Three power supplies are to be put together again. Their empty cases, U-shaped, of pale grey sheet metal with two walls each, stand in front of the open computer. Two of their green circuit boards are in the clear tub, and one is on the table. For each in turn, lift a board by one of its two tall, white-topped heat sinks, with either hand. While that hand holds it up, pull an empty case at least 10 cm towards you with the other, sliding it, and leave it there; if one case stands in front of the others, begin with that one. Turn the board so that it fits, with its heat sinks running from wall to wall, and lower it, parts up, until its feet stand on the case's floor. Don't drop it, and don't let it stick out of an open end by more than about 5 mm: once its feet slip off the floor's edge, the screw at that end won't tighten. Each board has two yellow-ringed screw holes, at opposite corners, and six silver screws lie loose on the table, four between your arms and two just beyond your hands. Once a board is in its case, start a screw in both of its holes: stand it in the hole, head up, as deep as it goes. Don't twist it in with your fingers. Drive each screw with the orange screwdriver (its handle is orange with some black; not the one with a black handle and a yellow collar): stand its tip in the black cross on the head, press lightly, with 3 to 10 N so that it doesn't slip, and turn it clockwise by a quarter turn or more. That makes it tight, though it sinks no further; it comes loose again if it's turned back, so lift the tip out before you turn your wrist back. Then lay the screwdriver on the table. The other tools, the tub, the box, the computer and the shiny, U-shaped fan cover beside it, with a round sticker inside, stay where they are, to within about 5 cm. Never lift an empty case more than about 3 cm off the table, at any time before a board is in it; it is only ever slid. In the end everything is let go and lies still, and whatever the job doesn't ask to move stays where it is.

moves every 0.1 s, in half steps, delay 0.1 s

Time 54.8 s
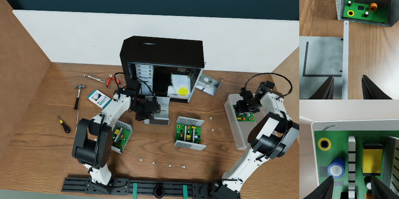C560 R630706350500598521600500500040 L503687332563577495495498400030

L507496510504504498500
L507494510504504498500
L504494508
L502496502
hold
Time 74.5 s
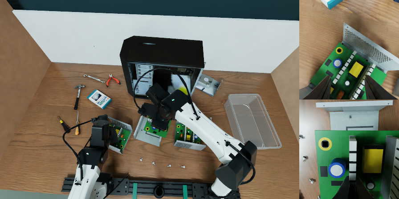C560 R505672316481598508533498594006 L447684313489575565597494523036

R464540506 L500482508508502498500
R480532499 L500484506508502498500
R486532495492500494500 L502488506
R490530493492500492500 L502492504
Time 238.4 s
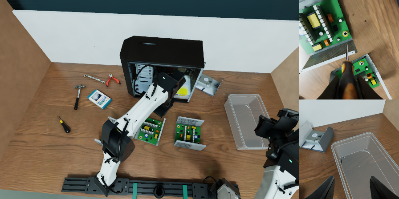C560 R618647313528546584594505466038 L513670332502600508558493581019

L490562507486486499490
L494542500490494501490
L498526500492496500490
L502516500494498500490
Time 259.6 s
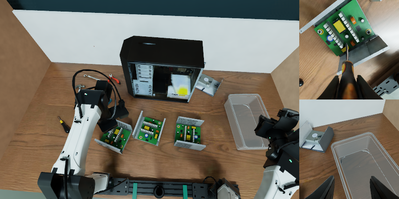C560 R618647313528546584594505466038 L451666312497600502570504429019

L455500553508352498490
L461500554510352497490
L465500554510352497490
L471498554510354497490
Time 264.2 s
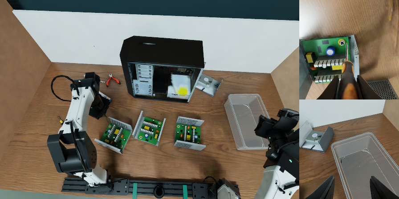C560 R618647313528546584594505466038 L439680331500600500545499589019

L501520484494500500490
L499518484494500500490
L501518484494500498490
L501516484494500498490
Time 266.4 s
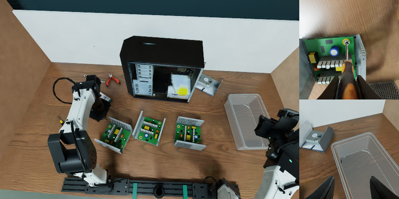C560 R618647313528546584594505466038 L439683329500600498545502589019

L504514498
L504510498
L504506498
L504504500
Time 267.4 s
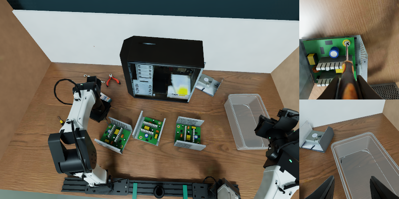C560 R618647313528546584594505466038 L439684328501600498545502589019

L504512496
L504518494
L504518494
L504518494496516498490
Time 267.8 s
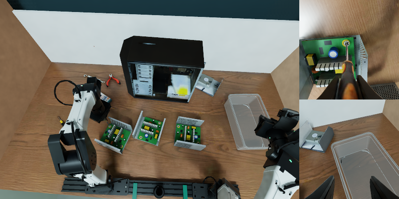C560 R618647313528546584594505466038 L440685328501600500545500590019

L504518496496532498490
L504518496496574500490
L504518494494608500490
L504520494494634500490
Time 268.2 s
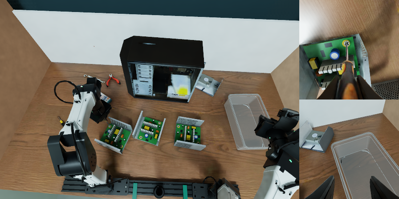C560 R618647313528546584594505466038 L440685328501600500565499576019

L506520494494648500490
L504520494494654500490
L504520492494658502490
L503522490494660502490
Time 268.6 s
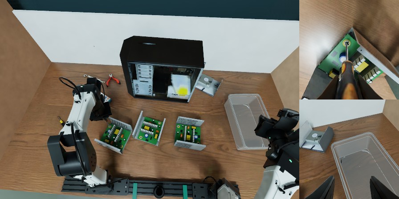C560 R618647313528546584594505466038 L440685328502600500599498516019

L501520490494660502490
L499520490494660504490
L499520490494660504490
L497520490494660504490
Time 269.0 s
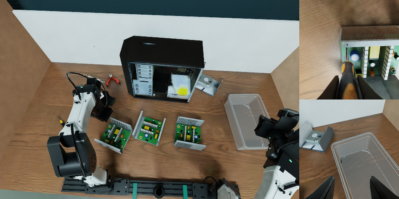C560 R618647313528546584594505466038 L441685328503600501583498444019

L495520490494660506490
L496520492494662506490
L494520492494662506490
L494520492494618506490
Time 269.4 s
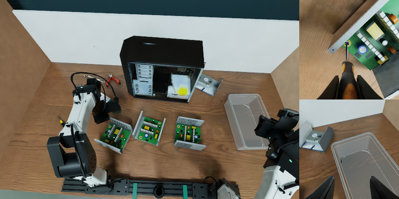C560 R618647313528546584594505466038 L441685327503600501521500402019

L492520494494574506490
L492520494494538504490
L492520496494520504490
L500500500500500500490
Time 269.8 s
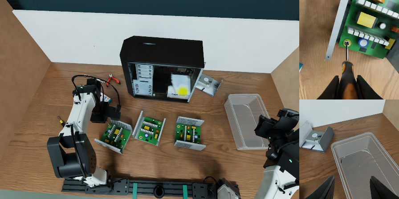C560 R618647313528546584594505466038 L441685327503600501493501400019

L500500500500500500490
hold
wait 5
L496478508506522504490
L497454516512544505490
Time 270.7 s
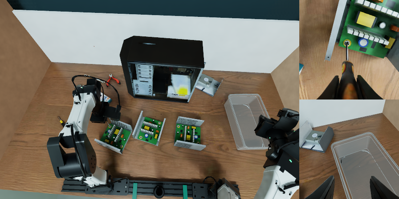C560 R618647313528546584594505466038 L441685327503600501491501400019

L497438516514536503490
L499428516516522501490
L510420507512490499490
L520416503510464495490
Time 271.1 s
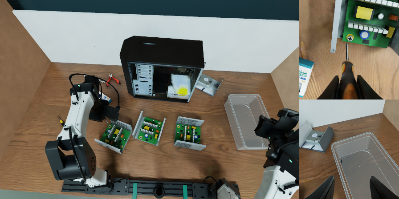C560 R618647313528546584594505466038 L440678327502600503480504402019

L534410494509426489490
L545408485507394486490
L571414486505382482490
L594422494505380480490
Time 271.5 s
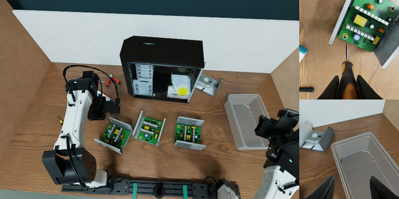C560 R618647313528546584594505466038 L445665323502600504520504402019

L621446505499390480490
L633466514491396481490
L645478519489402481490
L650488523487404481490
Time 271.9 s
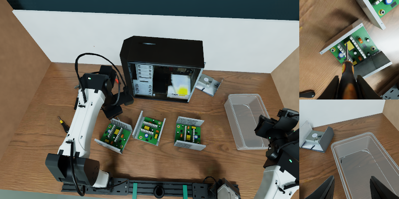C560 R618647313528546584594505466038 L465659324505600505562501422019

L654496523485404483490
L652500527485402483490
L650520533483402485490
L646536537481404487490
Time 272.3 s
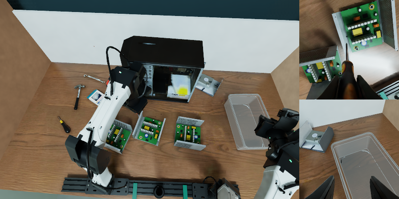C560 R618647313528546584594505466038 L489659328510599503589493454019

L628550534479416491490
L614556533482428493490
L575566522488452499490
L547574513492472504490
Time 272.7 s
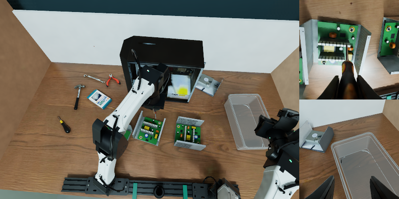C560 R618647313528546584594505466038 L508669334511599499599489487019

L524562499494490506490
L515560489495500510490
L512544491494502508490
L510528491494502506490
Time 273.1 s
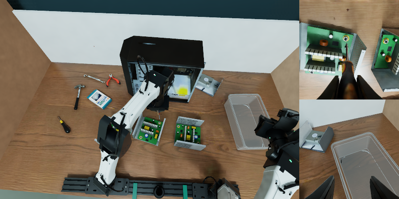C560 R618647313528546584594505466038 L510676334509600499599491491019

L506518496496500504490
L506518498496500504490
L506518498496500504490
L506518498496500504490
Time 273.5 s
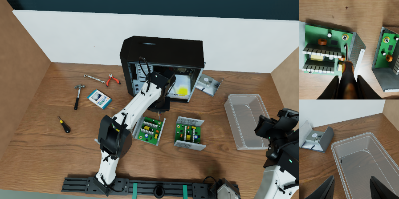C560 R618647313528546584594505466038 L511676334509600499599491491019

L504516498
L502510498
L502504498
hold
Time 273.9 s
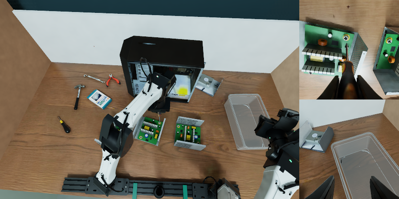C560 R618647313528546584594505466038 L511678333508600498599492491019

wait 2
L500508502
L500516504
L500520504500500502490
L498520504
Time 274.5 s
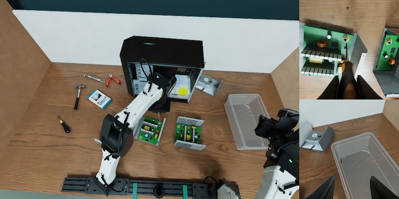C560 R618647313528546584594505466038 L511680334507600498599492491019

L498516502
L500514500
L498508498
hold
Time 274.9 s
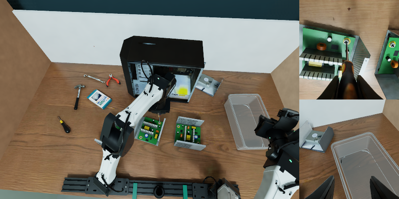C560 R618647313528546584594505466038 L511683334507600498599493491019

hold
hold
hold
L500502500
L502506500
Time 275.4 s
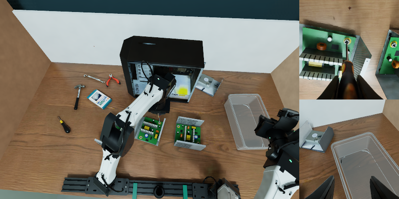C560 R618647313528546584594505466038 L511683334507600498599493491019

L500506500
L500504498502502500490
hold
L500496498
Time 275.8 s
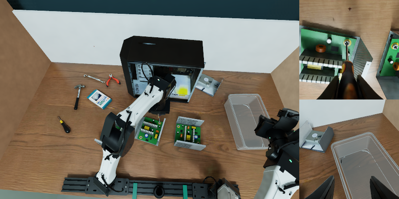C560 R618647313528546584594505466038 L511685334506600498599493491019

L500496498
L500496498
L500496498
L500496498
L500496498
L500496498
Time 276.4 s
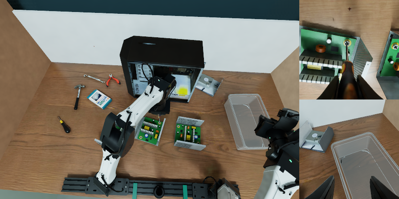C560 R618647313528546584594505466038 L511685334506600498599494491019

L500496498
L500496498
L500496500
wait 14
L500498500
L500504500
L498508498
L498512496
L498516494500516500490
L498518494500532502490
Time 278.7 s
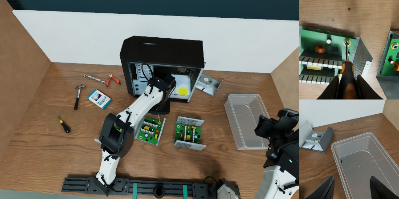C560 R618647313528546584594505466038 L511685334507600499599493489019

L496520494502572502490
L496522494506606504490
L496524492508632504490
L494524492508646506490
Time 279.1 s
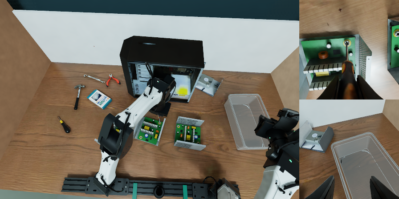C560 R618647313528546584594505466038 L511685334508600500586493449019

L494526494508652508490
L492528494508654508490
L490528495508656508490
L490528495508656508490
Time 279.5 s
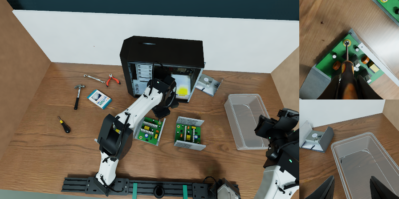C560 R618647313528546584594505466038 L512685333509600500528498404019

L490530495508656508490
L488532497508656508490
L488532497510656507490
L488532499510656507490
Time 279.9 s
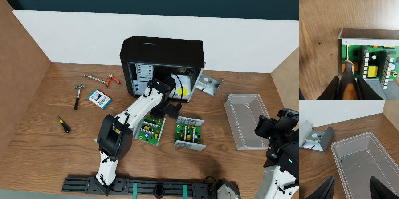C560 R618647313528546584594505466038 L511685332509600500454505411019

L488532499504612508490
L488534501500568508490
L488534501498534508490
L488534501496516506490
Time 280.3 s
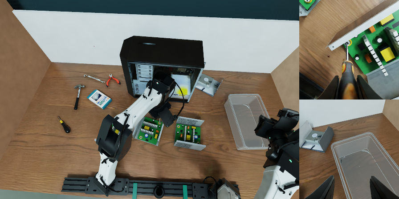C560 R618647313528546584594505466038 L511685332509600500419508441019

L500500500500500500490
L500500500500500500490
hold
hold
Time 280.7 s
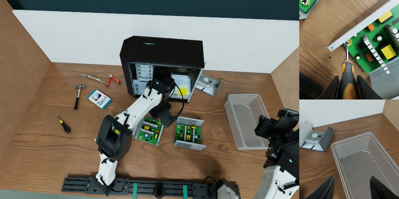C560 R618647313528546584594505466038 L511685332509600500418508443019

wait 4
L499482510506514500490
L499462518510528497490
L497452522510526495490
L495454518506518496490
L495454510500504496490
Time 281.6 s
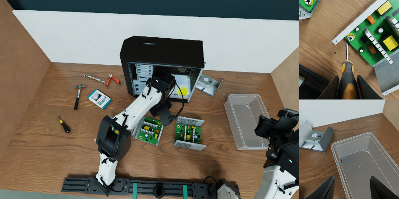C560 R618647313528546584594505466038 L511679334510599503413510452019

L500450506498496494490
L509438514493480486490
L513434521489466479490
L522492541484438463490
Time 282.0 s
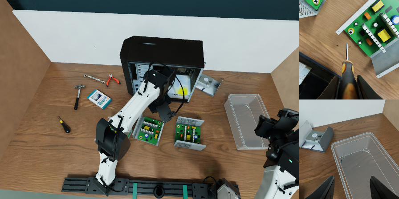C560 R618647313528546584594505466038 L510666335514599505416514448019

L531558552475416453490
L539592546461404446490
L544582533454402439490
L562568526450408431490
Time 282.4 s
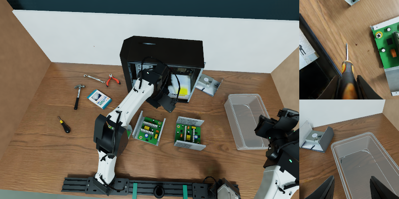C560 R618647313528546584594505466038 L516677347536593512451529418019

L569564520442414429490
L577556511436426428490
L581558509429434426490
L582564497430452436490
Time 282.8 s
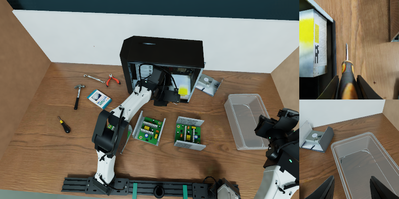C560 R618647313528546584594505466038 L529682355564574520497528404019

L579574487429466446490
L567580482444482463490
L553580481458494474490
L533578480471500486490
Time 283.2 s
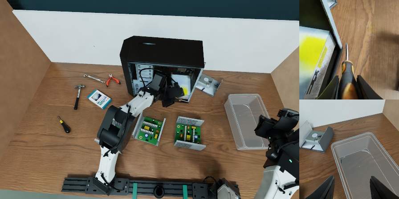C560 R618647313528546584594505466038 L540689358578560518516508402019

L515578481480502493490
L505564480482504499490
L501554482484504501490
L503544482484504499490
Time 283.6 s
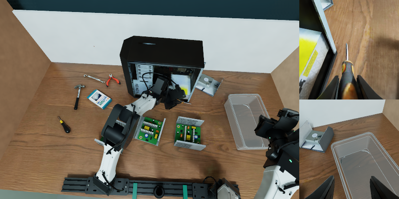C560 R618647313528546584594505466038 L542693358579558516516505401019

L503542482486504499490
L503542482486504499490
L501544482486504499490
L501538486488504501490
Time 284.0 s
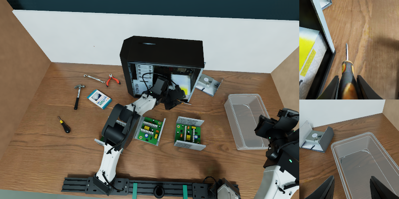C560 R618647313528546584594505466038 L542695357580559514516502401019

L501524490492502500490
L502506496
hold
L496510498500500500509
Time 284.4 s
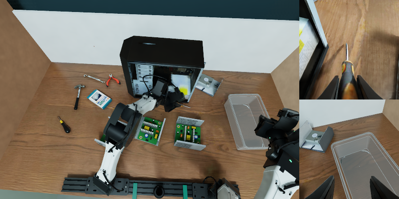C560 R618647313528546584594505466038 L542698356580559511515498401019

L494524498
L490540499
L486552499
L484556499
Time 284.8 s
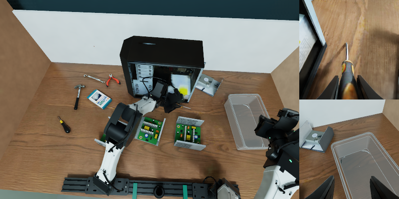C560 R618647313528546584594505466038 L542702355581558511514499401020

L480562499
L478556501
L480550501
L484540501
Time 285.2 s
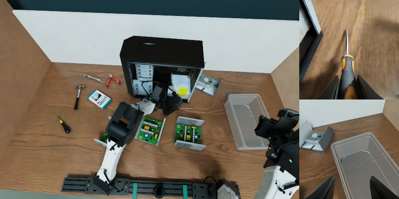C560 R618647313528546584594505466038 L540708354581558511515498401020

L484536503
L486528503
L488524503
L488518505
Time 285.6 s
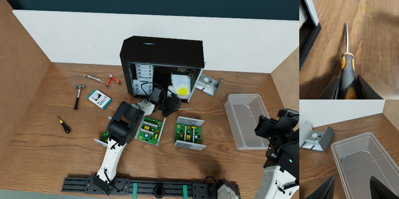C560 R618647313528546584594505466038 L540711354581558510515497401020

L488516505
L488516505
L488516505
L490514505
L490512503
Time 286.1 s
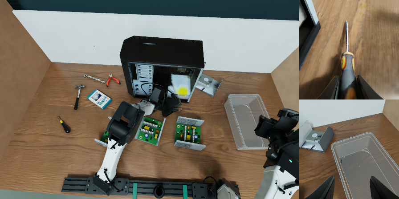C560 R618647313528546584594505466038 L539712354581558510514498401020

L490510503
L492508502
L496504504
L498500504
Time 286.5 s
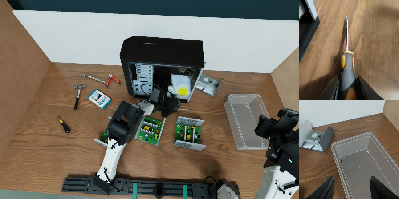C560 R618647313528546584594505466038 L539713354580559510514498401020

L498498504
L500496504
L500494504
L502494502
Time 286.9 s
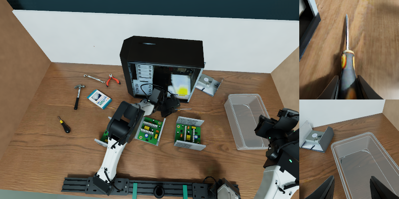C560 R618647313528546584594505466038 L538714354580560511515498401020

L502494502
L502494502
L502494502
L502494502
L502494502
L502494502
L502494502
L502494502
L502494502
L502494502500502498519
L502494502500502498519
L502492504502502498510
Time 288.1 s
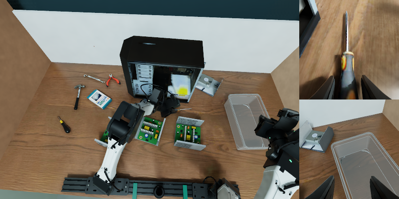C560 R618647313528546584594505466038 L538714354579560511515497401038

L504492502
L506492502
L504492502
L504492502
L504496500
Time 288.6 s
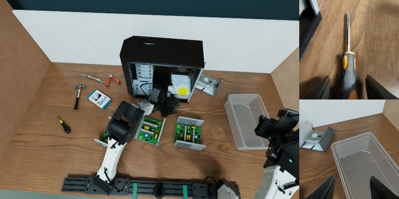C560 R618647313528546584594505466038 L538714355580560511515498401038

L506456508506502496500
L511416515512500493500
L509402514512500493500
L504394508512500493500
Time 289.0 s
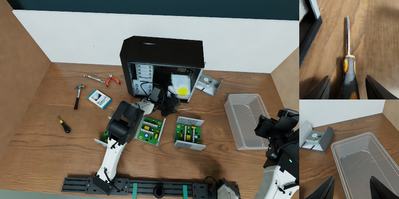C560 R618647313528546584594505466038 L538710355580559510515498401038

L490384505510498495500
L476380499508498496500
L469406490504498498500
L471432478504498498500
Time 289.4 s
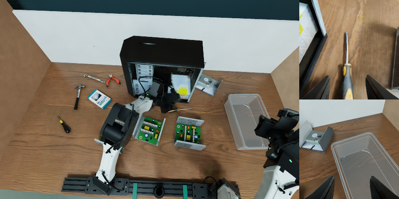C560 R618647313528546584594505466038 L535696355580559511516497401038

L484460467502502500500
L491484454
L496498464
L498498472
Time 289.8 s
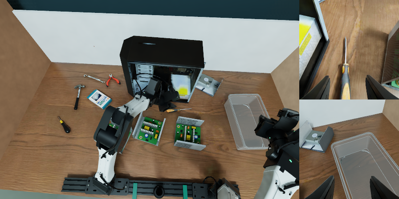C560 R618647313528546584594505466038 L533691352580559512516498401038

L501494478
L501494478
L501494478
L501492480
L501492488
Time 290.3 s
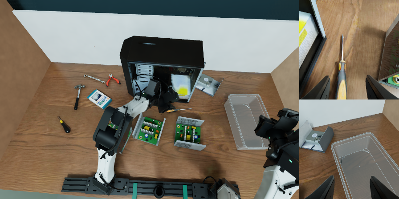C560 R618647313528546584594505466038 L533691351580559511516497401038

L502494492
L502502496
L500504498
hold
